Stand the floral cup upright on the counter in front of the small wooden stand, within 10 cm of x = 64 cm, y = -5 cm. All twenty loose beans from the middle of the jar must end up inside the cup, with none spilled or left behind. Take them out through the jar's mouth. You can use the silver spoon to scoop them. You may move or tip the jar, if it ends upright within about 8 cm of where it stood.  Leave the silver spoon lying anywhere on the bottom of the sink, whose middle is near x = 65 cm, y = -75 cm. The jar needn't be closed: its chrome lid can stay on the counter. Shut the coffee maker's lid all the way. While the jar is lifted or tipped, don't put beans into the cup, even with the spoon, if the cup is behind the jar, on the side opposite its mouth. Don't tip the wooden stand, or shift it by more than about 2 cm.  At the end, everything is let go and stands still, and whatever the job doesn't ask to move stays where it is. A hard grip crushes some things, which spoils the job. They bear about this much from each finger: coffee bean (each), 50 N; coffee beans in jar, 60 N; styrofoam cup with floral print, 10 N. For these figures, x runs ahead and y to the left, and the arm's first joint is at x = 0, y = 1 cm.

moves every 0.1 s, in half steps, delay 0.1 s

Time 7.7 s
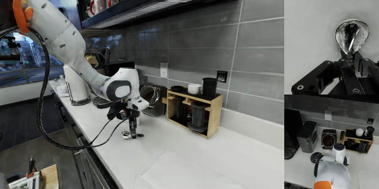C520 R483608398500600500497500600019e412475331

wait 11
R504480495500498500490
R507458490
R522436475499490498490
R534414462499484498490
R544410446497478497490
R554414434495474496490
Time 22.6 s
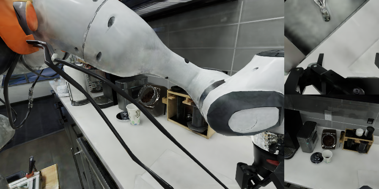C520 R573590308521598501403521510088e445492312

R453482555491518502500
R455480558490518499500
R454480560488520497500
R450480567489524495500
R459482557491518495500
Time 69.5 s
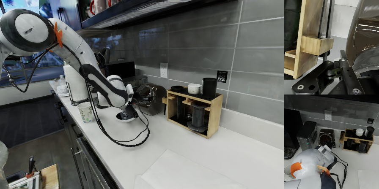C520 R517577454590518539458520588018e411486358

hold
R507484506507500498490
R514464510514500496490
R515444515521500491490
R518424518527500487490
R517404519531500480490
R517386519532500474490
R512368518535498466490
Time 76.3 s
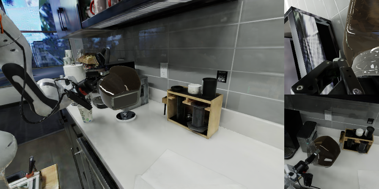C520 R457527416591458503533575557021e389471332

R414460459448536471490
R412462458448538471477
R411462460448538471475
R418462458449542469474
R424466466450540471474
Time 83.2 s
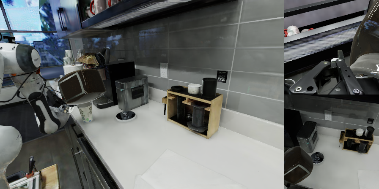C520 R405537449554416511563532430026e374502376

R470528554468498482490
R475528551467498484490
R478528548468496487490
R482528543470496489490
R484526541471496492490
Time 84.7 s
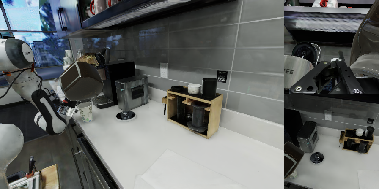C520 R398545465541422547564489424026e371498373

R495512526475494501490
R493514525473494501490
R493512525473494501490
R491512524473492501490
R492510523473492499490
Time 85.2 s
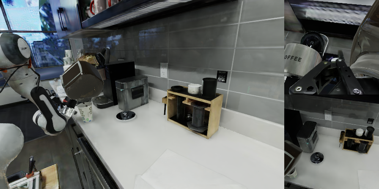C520 R397548468540429558565478428026e371494369

R490508522473492499490
R490508520471492498490
R488506520471492498490
R490500514479494500490
R490498514482494499490
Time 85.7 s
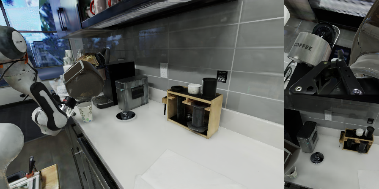C520 R396552472536440571567464435026e373489364

R488498513480494498490
R487502517476492497490
R486502519473492499490
R490494514482494499490
R493486509489496501490
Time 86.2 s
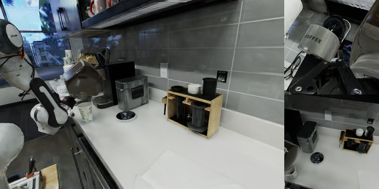C520 R394555474532450580568453443026e375485360

R496482507
R496484507e494490486
R495486509
R495486509
R495486509503498505490
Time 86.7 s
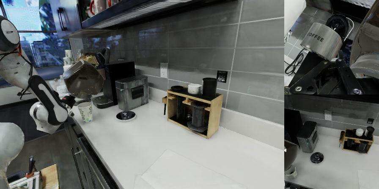C520 R394554473532451581567451445026e375483358

R500488506
R505494505
R507498506
R505502505
R501504504
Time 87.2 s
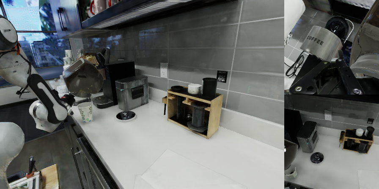C520 R394552474532451581569453445026e375483356

R499504504
R499504502
R499504502
R499506502
R504490493516504501490
R509474484532506503490
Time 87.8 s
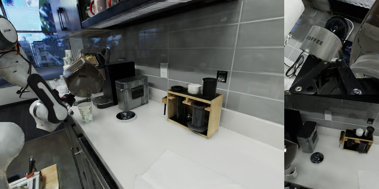C520 R394552474532451581569454444026e375483357

R512460472549508503490
R510458465555508503490
R508464459558506502490
R506468456558506502490
R509470453558504502490
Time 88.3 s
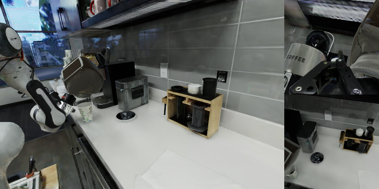C520 R397543469539432562568475431026e371489363

R512472449558504502490
R520474445557502506490
R526478439556502508490
R532480432555500511490
R535480427554498513490
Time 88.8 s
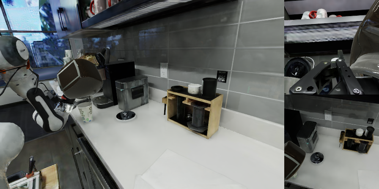C520 R399536458545417533566506425026e368497371

R539482420554496515490
R542482416551494517490
R545488413549494516490
R548490412548492516490
R537492429535494510490
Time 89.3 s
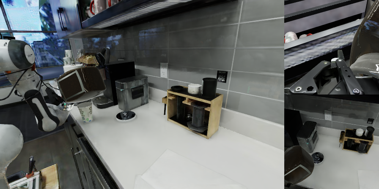C520 R408532442557418501563543435027e372498373

R537490427532492511490
R539486420532492511490
R533484426529492508490
R537480421531488507490
R544478419533484507490
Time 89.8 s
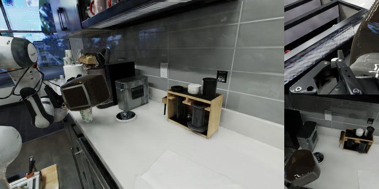C520 R415532432566426487559562448027e376496372

R550476421536474506490
R555474424536468506490
R555470430536462504490
R554468434535458502490
R552464436535456500490
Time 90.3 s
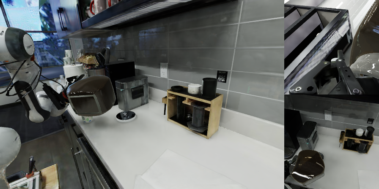C520 R426531421577439479557579478027e380487363

R550462435536456498490
R551462438536456498490
R550462439538456498490
R555466453538456498490
R559468467538456498490
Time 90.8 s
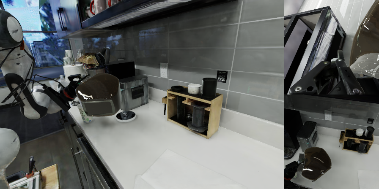C520 R436531414585451484552585513026e384479351

R565472485540456499490
R570474501540456499490
R575478513542454499490
R576478517542454499490
R577478522542456499490
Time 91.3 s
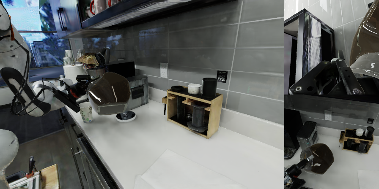C520 R448533416592462492538583541026e387474341

R577478522544456500490
R577480528543458502490
R578480533543460504490
R557476525533468501490
R556476528533470501490
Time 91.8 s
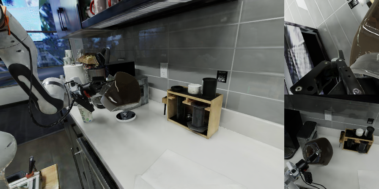C520 R466538423596473507516573567026e391472335

R559478535534470504490
R555478534532470503490
R564478539534470505490
R570478547537470508490
R564474545535472508490
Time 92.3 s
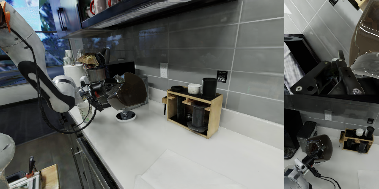C520 R476542429596481519498563577025e394471333

R569476549537472508490
R575478552539472509490
R569478551537474508490
R574484554537474508490
R573486558535474508479
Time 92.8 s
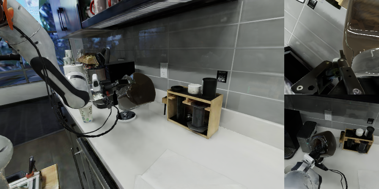C520 R489544435595488529480549585021e397472333

R565490564535472510479
R547486553528480504479
R543486547526482503490
R538484542524484503490
R536484541524484505490
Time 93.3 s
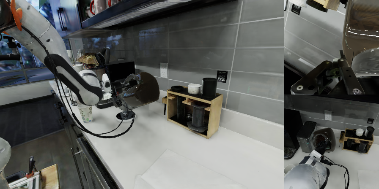C520 R497547442592491538468538586021e400473336

R535482537524486503490
R534480533524488503490
R531480530522488502490
R529480529522488502490
R528480527520488502490
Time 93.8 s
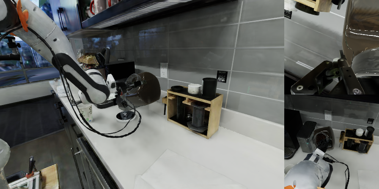C520 R501548445590493542462533586021e402474338

R528480527522490502490
R523480523520492502490
R519478520518492501490
R513478518516494501490
R512478516516494501490
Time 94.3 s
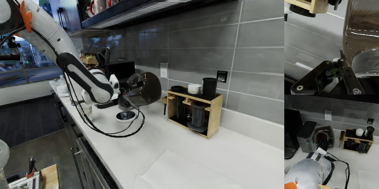C520 R503549447589493544460531586021e403475340

R511476513516494501490
R511476513516494501490
R509478511515496500490
R508484509512498501490
R502494507508498500490
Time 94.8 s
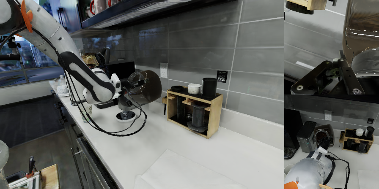C520 R505546448588491546458527587021e403475340

R497500503
R496504501
R496504499
hold
R499498496
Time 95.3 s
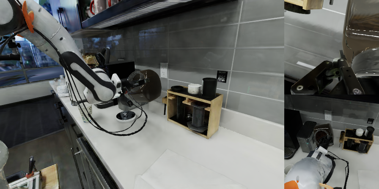C520 R505546449588490547457524587021e404475340

R502496494
R502496494
R499496496
R513522504503502505490
R528548512505500512490
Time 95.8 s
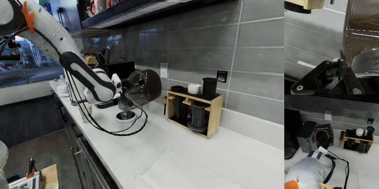C520 R505546449588490546457524587021e404476341

R542572520505500518490
R553588527504500522490
R553592532502500521490
R550590535502498521490
R543584533499498518490
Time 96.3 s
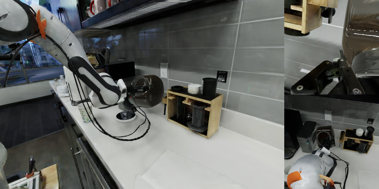C520 R512559451589496545456517588021e408480348

R535574531497498518490
R524554526498498514490
R515546519497498512490
R510542515497500512490e523516513
R507538512497500510490e523514507
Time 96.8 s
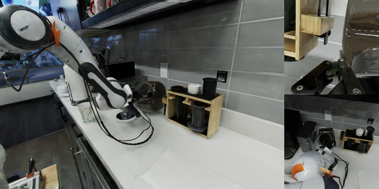C520 R516568454589501546455516588021e412485355

R508538509497500510490
R507534504496500507490
R505534504494500507490
R503528503495500505490
R501530504495498505490
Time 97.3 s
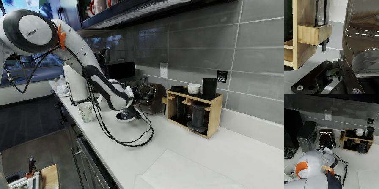C520 R518571455589502545455514588021e414486356

R499536502495498505490
R498540501495498505490
R498540499494500507490
R496540499494500507490e515510504
R497540497494500507490e513508504
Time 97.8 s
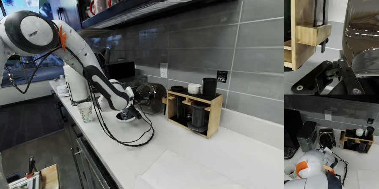C520 R518571456589502546455514588021e414487356

R497538497494500507490
R497538497493500504490
R496536499493498504490
R496536499493498504490
R495536496493498504490
R495536496493500504490
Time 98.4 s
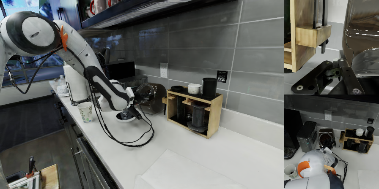C520 R518572456589502546455513588021e415487356

R494534498493500504490
R494530498493500504514
R494528498493500504513
R494528498493500504513
R492528498493498504506
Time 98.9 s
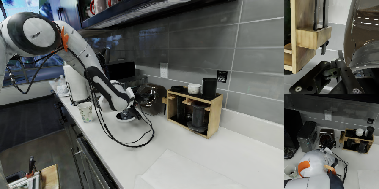C520 R518572456589502546455513588034e416487356

R493534494493500504500
R496532491495500505500
R496524491496500505500
R498514491
R498506493
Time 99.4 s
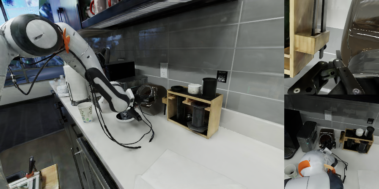C520 R518575456589504546454515588033e416488357

R498504493
R498504493
R498504493
R500504494
R500504494
R500502494
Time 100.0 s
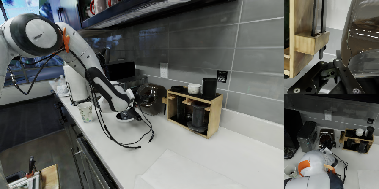C520 R517576456589505546454515587033e416488357

R500502494
R500502494
R500502494
R500502494
R487498486494502507500
R473494478488504511500
R460488472484504514500
R450478469482504513500
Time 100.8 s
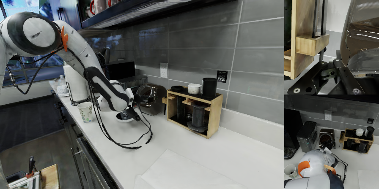C520 R516577455589510545454515587033e415487355

R436472469485502510500
R428462469488502507500
R418452468493500502500
R410448466
R405450463498498499540
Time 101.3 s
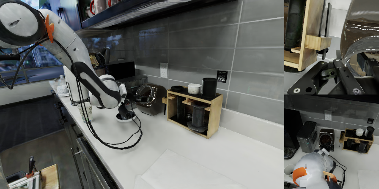C520 R506576449588522542454518587033e410480348

R403452462498498499540
R418456466498498499540
R418460468500496500540
R416464468499496504532
R409468468498494506523
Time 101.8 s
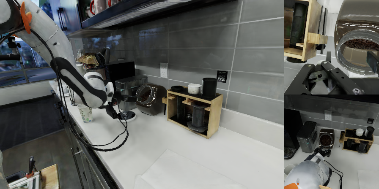C520 R488573442586527544451517586074e402473336

R403470468498494508514
R402468470500494508500
R402470470500492508500
R427470477501494504500
R430470476499494504500
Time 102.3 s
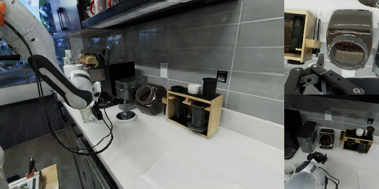C520 R472573437581535546446513583088e396470327

R426472475499494504500
R416474474500494506500
R433472481501496504500
R431470478501494504500
R427472477500494506500
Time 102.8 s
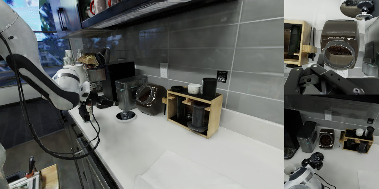C520 R456574432576543549442510581088e391469316

R418472475500494506500
R435472480
R431470478499494502500
R428474475499494504500
R418474473500494508500
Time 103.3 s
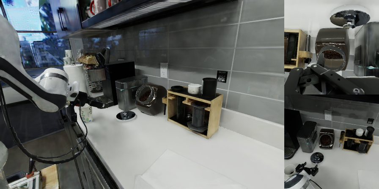C520 R443574428571548551439506579088e387468308

R438472478501494504500
R435474480501494502500e468510437
R431478480501494502500e469512439
R418482481501492504500
R442480486499494502500
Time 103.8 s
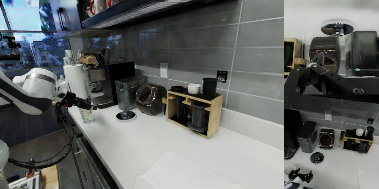C520 R428574424565554553436502577088e383470298

R440484493500492500500
R434488500501492498500
R420496504501490498500
R415508513501488498500
R419516523501488496500
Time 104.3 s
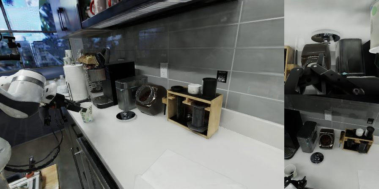C520 R414576422559558556431499573088e381471294

R427520529501488496500
R448518529501494496500
R461518535503496497500
R470514539504496495500
R475512543504496493500
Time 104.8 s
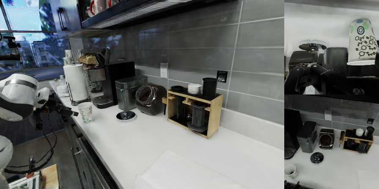C520 R401582423553560560426499567088e381470297

R479510544504496493500
R482506543506498493500
R484502541506498493500
R487498540507498491500
R489496538507498491500
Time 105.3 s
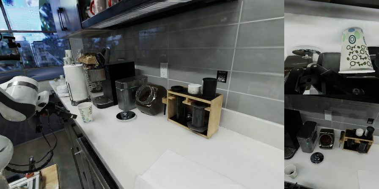C520 R397587425551561560424499565088e382469304

R490494537507498491500
R490494537507498491500
R492490535509498492500
R495486532509500492500
R498484530509500492500
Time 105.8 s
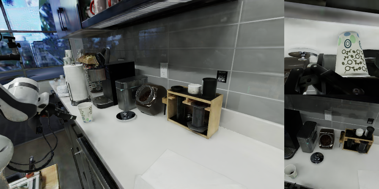C520 R395589427550561561423500564088e383469308

R500482529509500492500
R501480527509500492500
R501480527509502492500
R500484523506502493500
R499490516
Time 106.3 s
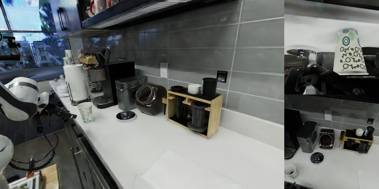C520 R395587430552558562423500564088e383469310

R502496509
hold
hold
hold
hold
